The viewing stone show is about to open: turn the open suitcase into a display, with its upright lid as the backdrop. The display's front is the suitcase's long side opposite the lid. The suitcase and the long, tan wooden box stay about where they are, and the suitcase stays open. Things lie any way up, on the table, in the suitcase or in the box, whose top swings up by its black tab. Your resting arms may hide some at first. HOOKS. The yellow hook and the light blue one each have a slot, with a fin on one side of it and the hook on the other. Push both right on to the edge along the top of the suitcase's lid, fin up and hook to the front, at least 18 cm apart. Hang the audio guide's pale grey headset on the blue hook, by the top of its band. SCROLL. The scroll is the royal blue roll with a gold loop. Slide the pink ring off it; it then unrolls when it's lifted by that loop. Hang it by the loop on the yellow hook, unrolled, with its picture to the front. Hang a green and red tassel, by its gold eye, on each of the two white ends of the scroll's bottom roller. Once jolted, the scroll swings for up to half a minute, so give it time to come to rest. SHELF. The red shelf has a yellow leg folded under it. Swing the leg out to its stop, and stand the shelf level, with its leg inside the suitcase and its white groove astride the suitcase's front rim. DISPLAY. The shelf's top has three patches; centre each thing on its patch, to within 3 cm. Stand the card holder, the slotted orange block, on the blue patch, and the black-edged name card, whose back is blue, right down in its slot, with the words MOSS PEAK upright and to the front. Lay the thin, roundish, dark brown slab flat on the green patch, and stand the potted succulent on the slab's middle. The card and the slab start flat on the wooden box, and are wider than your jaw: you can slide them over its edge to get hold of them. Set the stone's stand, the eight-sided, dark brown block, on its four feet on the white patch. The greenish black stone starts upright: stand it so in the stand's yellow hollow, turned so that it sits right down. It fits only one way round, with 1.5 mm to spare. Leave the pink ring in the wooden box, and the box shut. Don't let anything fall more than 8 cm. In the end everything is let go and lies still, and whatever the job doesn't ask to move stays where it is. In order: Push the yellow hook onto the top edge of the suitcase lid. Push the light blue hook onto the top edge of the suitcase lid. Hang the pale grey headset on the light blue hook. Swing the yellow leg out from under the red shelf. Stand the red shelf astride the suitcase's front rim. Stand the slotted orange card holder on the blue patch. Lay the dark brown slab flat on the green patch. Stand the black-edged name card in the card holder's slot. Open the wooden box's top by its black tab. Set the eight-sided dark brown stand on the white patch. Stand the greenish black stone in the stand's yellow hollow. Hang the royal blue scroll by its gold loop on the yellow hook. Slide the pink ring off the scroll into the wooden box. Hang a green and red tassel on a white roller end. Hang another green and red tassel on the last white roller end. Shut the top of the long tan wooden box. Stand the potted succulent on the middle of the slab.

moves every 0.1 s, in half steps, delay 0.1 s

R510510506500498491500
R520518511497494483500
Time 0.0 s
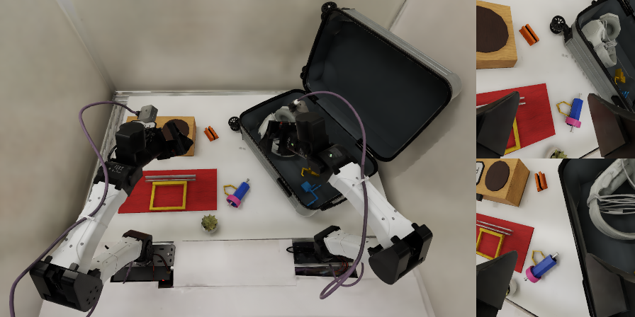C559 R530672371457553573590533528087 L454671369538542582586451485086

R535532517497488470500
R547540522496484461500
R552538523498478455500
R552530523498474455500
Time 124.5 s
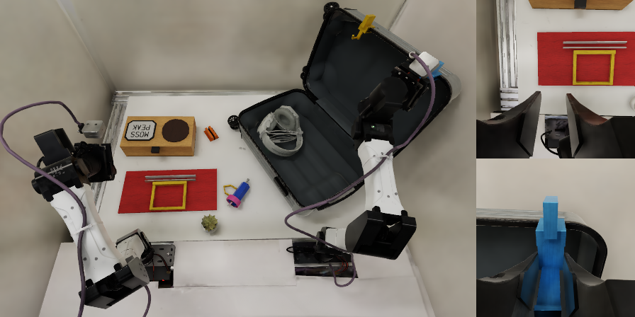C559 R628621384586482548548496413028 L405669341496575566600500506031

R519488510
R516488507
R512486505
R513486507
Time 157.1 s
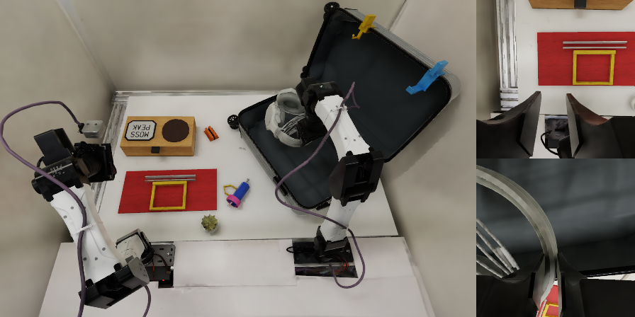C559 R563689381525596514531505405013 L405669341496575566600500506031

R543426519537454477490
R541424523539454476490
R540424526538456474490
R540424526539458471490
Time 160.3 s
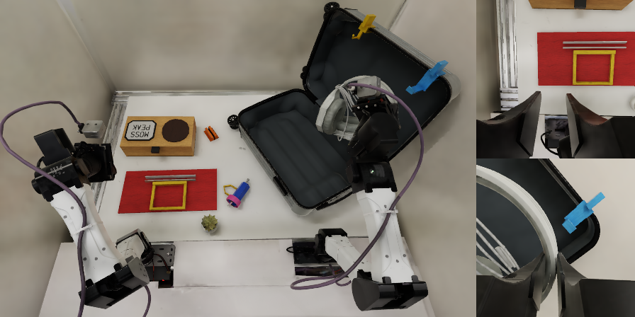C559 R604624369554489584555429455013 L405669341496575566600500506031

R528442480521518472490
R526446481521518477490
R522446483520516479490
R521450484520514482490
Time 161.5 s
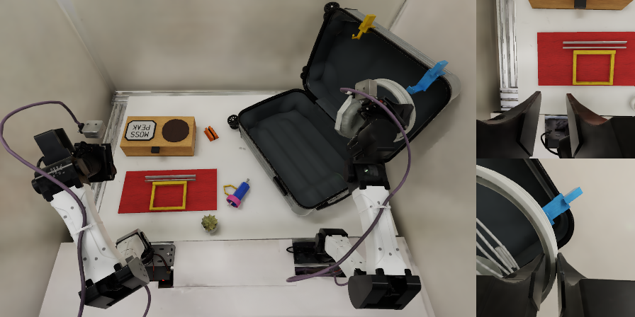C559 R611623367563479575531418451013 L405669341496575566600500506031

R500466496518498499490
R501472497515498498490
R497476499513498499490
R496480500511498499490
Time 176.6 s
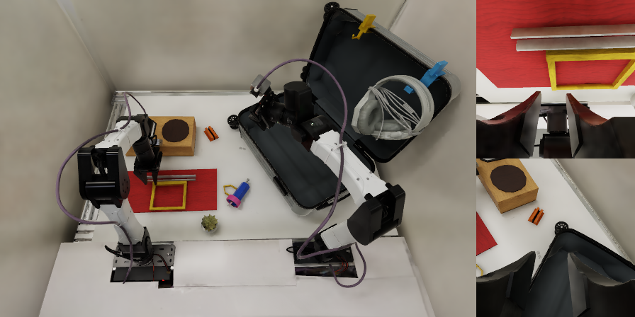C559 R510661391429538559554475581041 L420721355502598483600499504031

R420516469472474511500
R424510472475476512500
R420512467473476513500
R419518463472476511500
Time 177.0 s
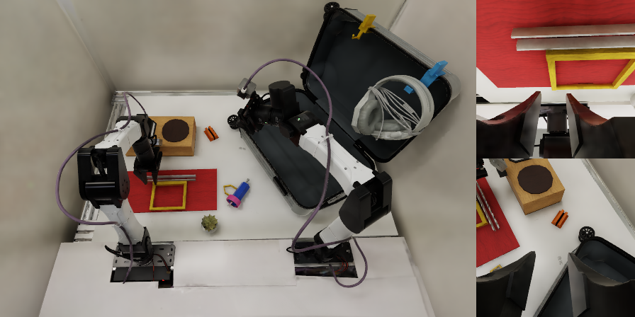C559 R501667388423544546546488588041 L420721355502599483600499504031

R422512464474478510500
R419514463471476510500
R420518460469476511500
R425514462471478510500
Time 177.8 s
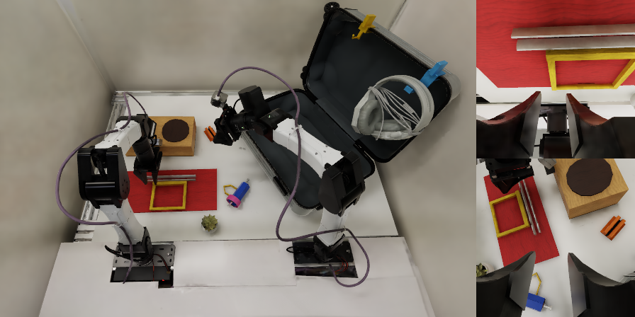C559 R479681379416551516528516595041 L420721355502599483600499504031

R424522447467476507500
R427520447469478506500
R427524445467476507500
R428526442466478505500
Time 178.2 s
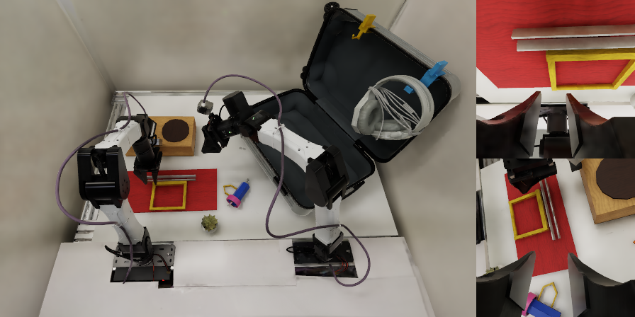C559 R469689373415553501519529594041 L420721355502599483600499504031

R426524443466476505500
R429526439468476504500
R430528436468476504500
R436526435468478504500
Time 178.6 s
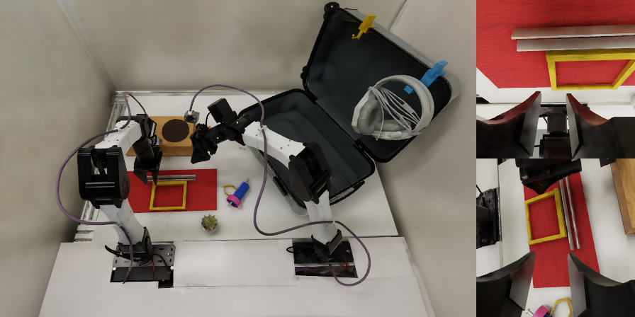C559 R459697367416553485511542590041 L420721355502599483600499504031

R450512448474482503500
R457506456477484504500
R462498462481486506500
R466496464482488505500
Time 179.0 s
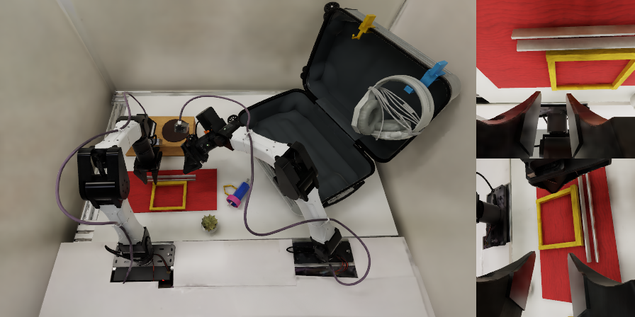C559 R453703361418551474506552585041 L420721355502599483600499504031

R468498463482488505500
R470494467485488506500
R473490472488490507500
R476488474490490506500
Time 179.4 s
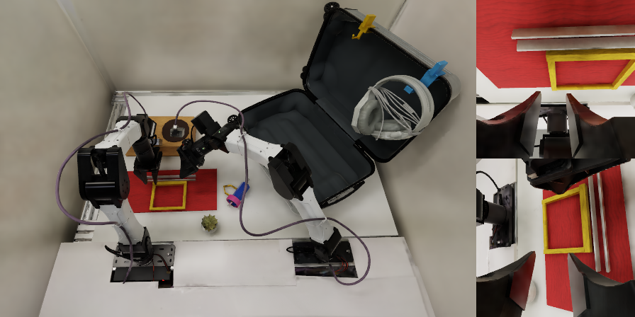C559 R450707358420550469503557582041 L420721355502599483600499504031

R476486477491492508500
R476486477491490508500
R476488477490490506500
R478486481492492507500
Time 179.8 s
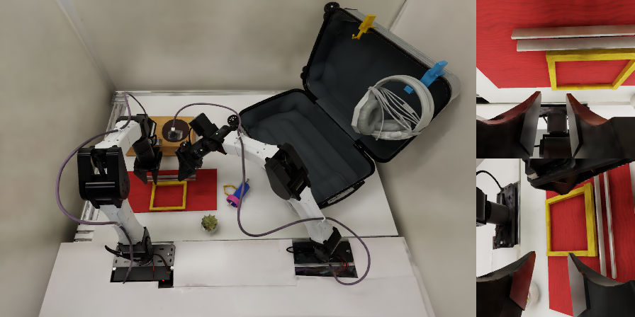C559 R448708356420549466502559581041 L420721355502599483600499504031

R484482484494494506500
R490480483494494506500
R491480484495494507500
R491480484497494506500
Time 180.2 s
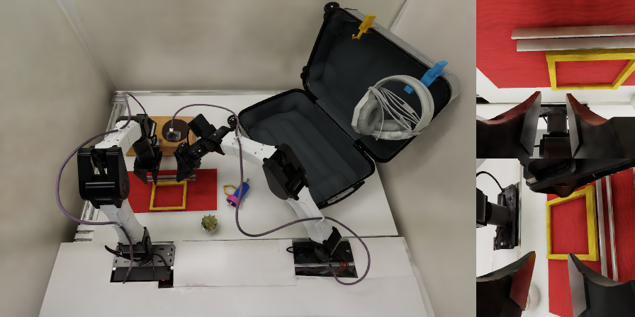C559 R447709356420549465502560580041 L420721355502599483600499504031

R489480485497494506500
R490482487497494506500
R492482491498496505500
R495486498
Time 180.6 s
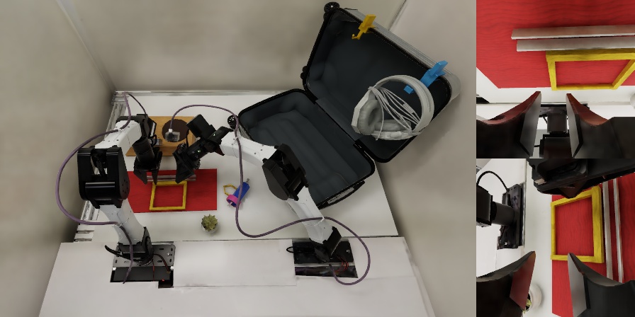C559 R447707354420547462499562579041 L420721355502599483600499504031

R497492502
R498494504
R498496505
R500498504
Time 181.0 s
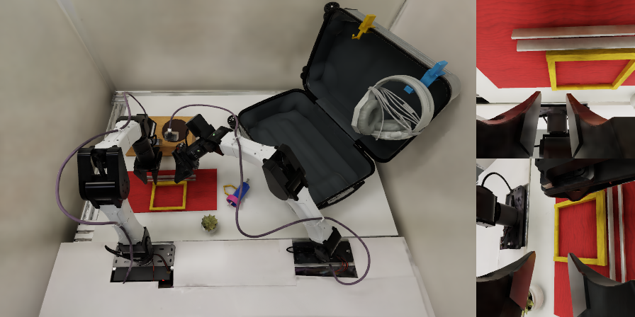C559 R446706354420546462498562579041 L420721355502599483600499504031

R500498504
hold
hold
L497504495509498500500
L496508489519496501500
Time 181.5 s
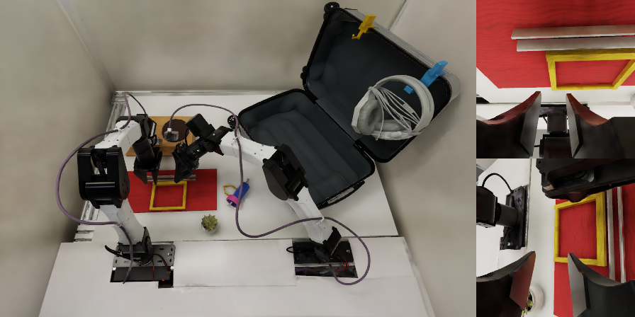C559 R446706354420546462498562579041 L420721355502599484600499504031

L494518478531496503500
L494522478542496501500
L496530493538496502500
L496536509531496501500
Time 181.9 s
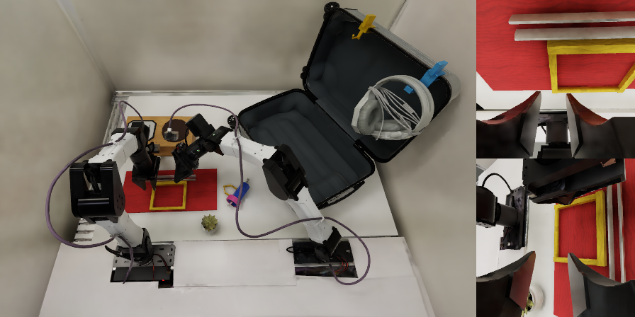C559 R446706354420546462498562579041 L420723348501600498600499505031

L496540525519498501500
L498544522512500500500
L498538517507500501500
L500530512
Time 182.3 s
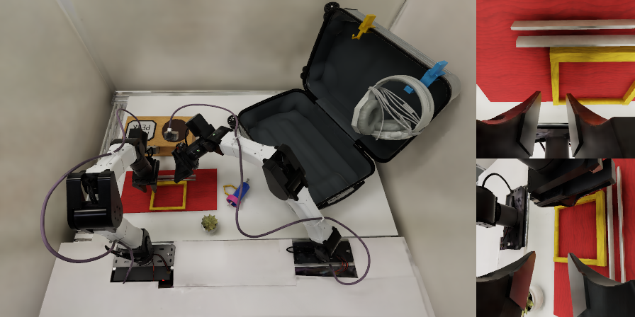C559 R446706354420546462498562579041 L419727350501600507600499506031

L499530507
L500532504
L501536502
L502538499
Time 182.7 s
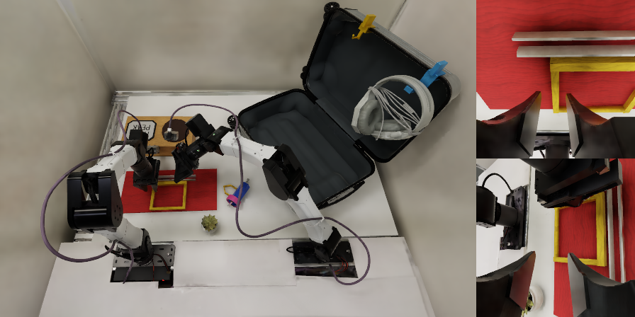C559 R446706354420546462498562579041 L419729351500600508600499506031

L500534500
L502528499
L502522499
L501520497
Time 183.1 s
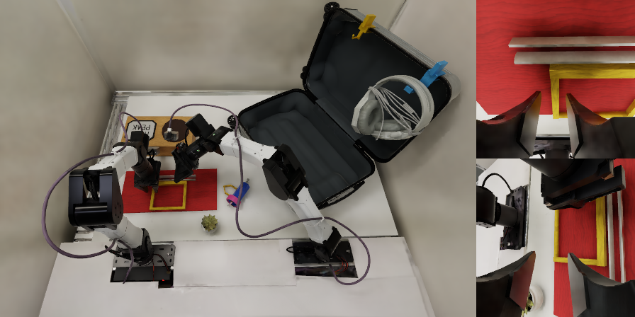C559 R446706354420546462498561579041 L419731352500600509600499506031

L501520497
L502520495
L502516495
L501508497
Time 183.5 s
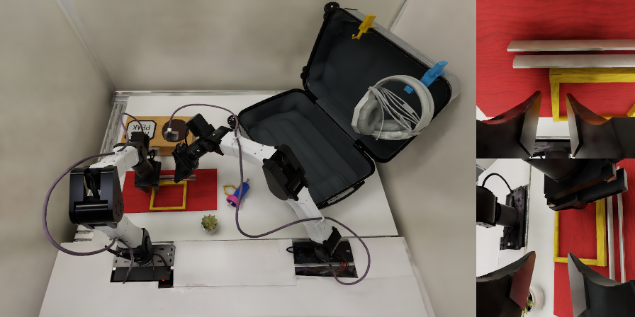C559 R446706354420546462498561579041 L419733351501600507600499506031

hold
hold
L500500500500500500469
L500500500500500500469
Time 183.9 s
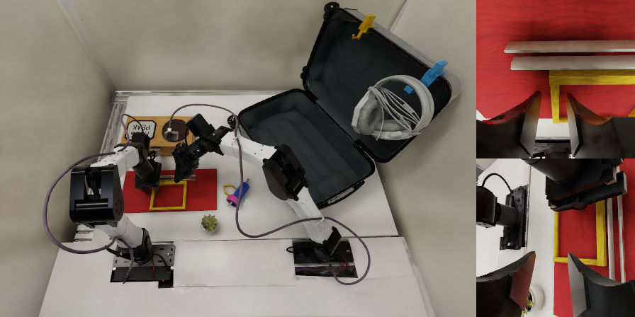C559 R446706354420546462498561579041 L419733351501600507600499506019

L500500500500500500481
L500500500500498500490
L500500500500498500490
L500500500500498500490
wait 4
L500494500510498501490
L499488498519498501490
L499478498533498502490
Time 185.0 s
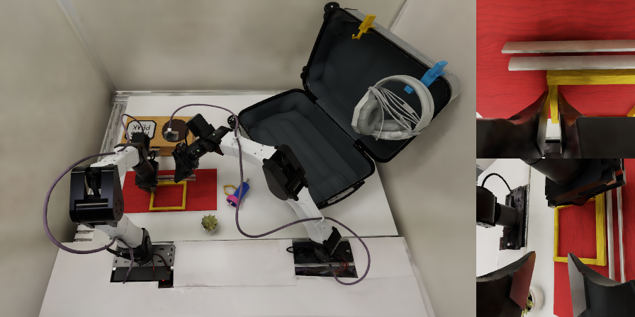C559 R446706354420546462498561579041 L420733351501600509600498506010

L500468496545498502490
L499464494550498504490
L499462494552498503490
L498464497552500503490
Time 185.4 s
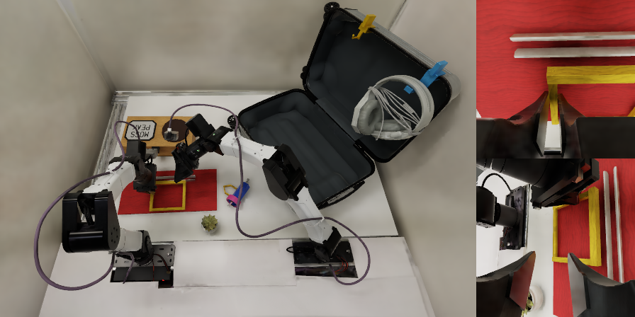C559 R446706354420546462498561579041 L420729349499595532600499506010

L500462500555500503490
L498462501557500502490
L500462500558500504490
L501464497555500503490
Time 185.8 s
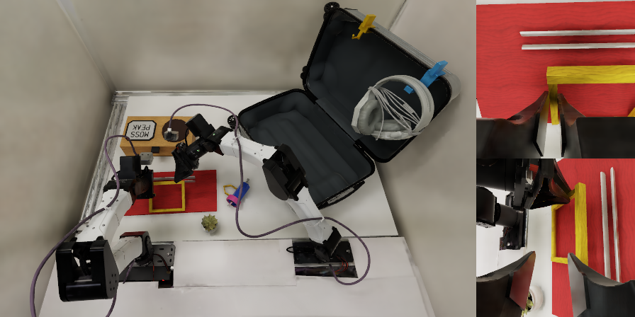C559 R446706354420546462498561579041 L420724347497583556600499506010

L500466496555500503490
L499468494555500503490
L500468491555500503490
L499476498539500503490
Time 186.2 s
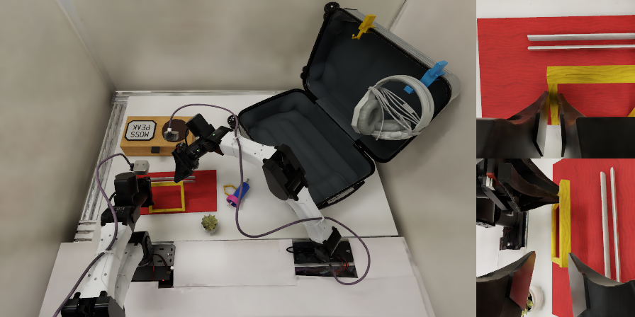C559 R446706354420546462498561579041 L420721345496564577600499506010

L498484505522500502490
L500486512509500500490
L500488512507502501490
L500488512507502501490
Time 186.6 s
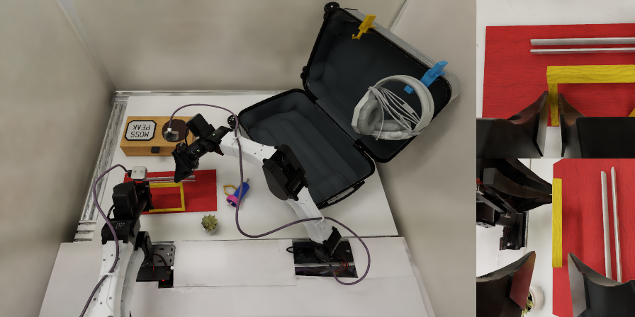C559 R446706354420546462498561579041 L420720344495558581600499506010

L500488512507500501490
L498488513507500501490
L499488510507500501490
L499488510507502501490
L500488509507502501490
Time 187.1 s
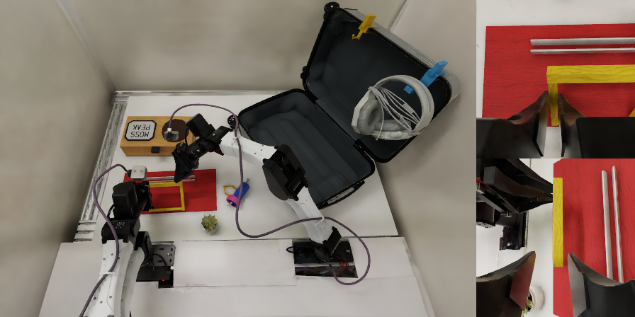C559 R446706354420546462498561579041 L420720344495558581600499507010

L500488509507502501490
L502490508505502502490
L503490505
L503490505
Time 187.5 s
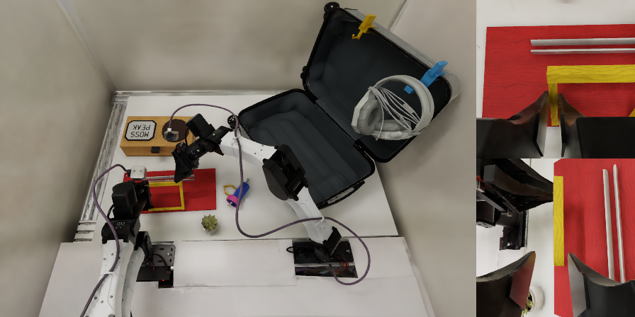C559 R446706354420546462498561579041 L419719345495557582600499507010

L502492503
L502492503
L502492503
L501494502
hold
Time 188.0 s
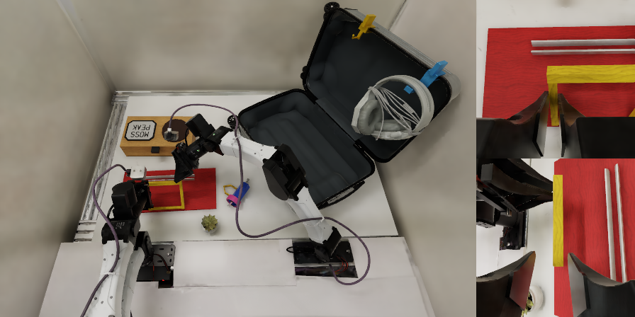C559 R446706354420546462498561579041 L420719345495556583600499506010

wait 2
R494506497497500499500 L498502497
R486510496494500501500 L499506494
R476520495489498501500 L501506493500500500520
R469528494485498502500 L501510493497500499520
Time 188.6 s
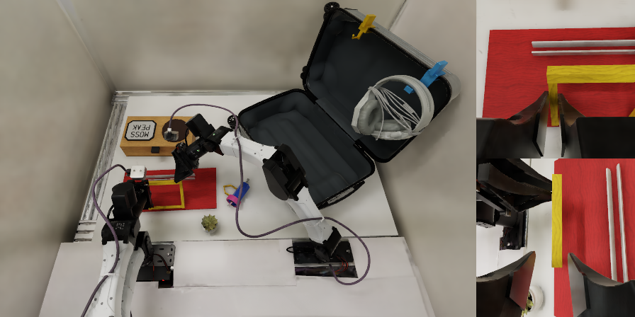C559 R446706354420546462498562579041 L420717346495553584600499506011

R460536490481496504500 L502504483495500498519
R459538484479496503500 L502504471490500499500
R467522482482496505500 L501490461486500499500
R475506484489496504500 L500480452483500498500
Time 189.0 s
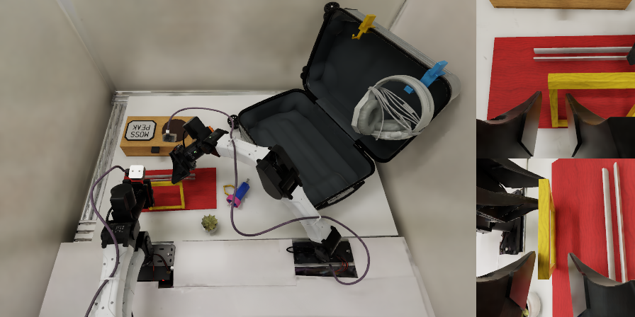C559 R442713354420544459500567574041 L420714346495549587600499506029

R483494487492496507500 L495462459472500500500
R487492489495496507500 L488456467463498500500
R490498490496496505500 L490470474461500499500
R491500489496494505500 L486474483456502500500
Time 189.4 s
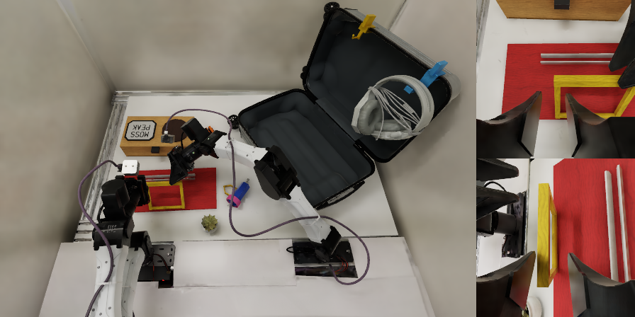C559 R441711354419542459498568573041 L418700345493553585600500508029

R493504488495496503500 L482474485453502499500
R493504492 L488476486457504497500
R495504496 L486468487460504495500
R499504498 L484470479460506495500
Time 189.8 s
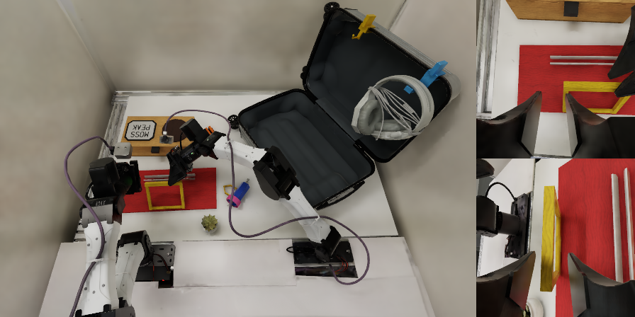C559 R440711352419540457496570572041 L414692348492563577600502509029

R501504502 L482468473462504494500
L483456470468506493500
L488464459470508492500
L491468452473508490500
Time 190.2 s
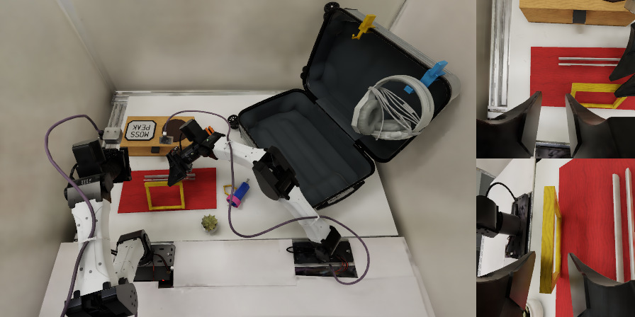C559 R439712352419540456496570572041 L408680349490569572599503510029

L504486454476508490500
L511496455478510489500
L512504456478510489500
L509498458481506490500
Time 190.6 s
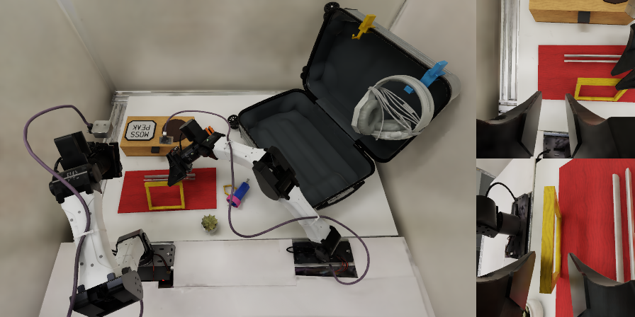C559 R439712352419540456496570572041 L406674347491570571600504509029

L509494463485506490500
L513500465485506490500
L513506465484506488500
L513508470484506488500
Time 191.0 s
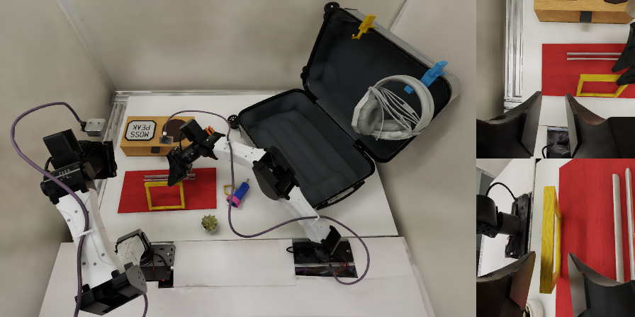C559 R439712352419540456496570572041 L404669345490569571599505509029

L513508470484506488500
L514506472484506488500
L514508472484506488500
L517514474484504488500
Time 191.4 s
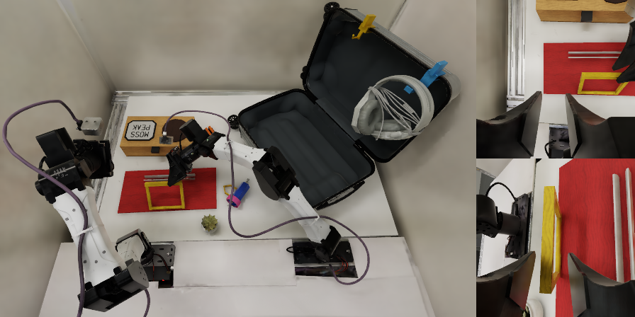C559 R439712352419540456496570572041 L403667344491570571600505508029

L518520476484504488500
L520524475484504488500
L519522478486504487500
L519522478486504487500
